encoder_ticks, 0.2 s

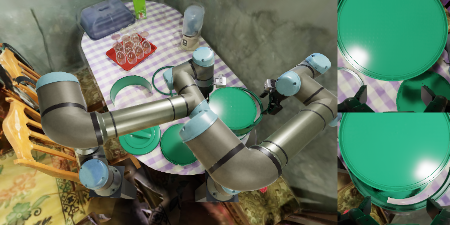R joints 37 -105 110 -87 -83 41, 338 -467 261, 1 20 -98, 100 -6 0, 88. L joints 25 -81 93 -113 -96 -151, 351 -195 260, -1 -21 -98, -100 6 0, 87. Camera -140 -28 1071, 46 1 -89, 3 -100 0
2473,857,3303,1058,1105,2511,88,2337,1126,3107,761,961,326,87

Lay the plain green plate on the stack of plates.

2475,857,3327,1034,1106,2513,88,2336,1133,3123,738,961,325,87
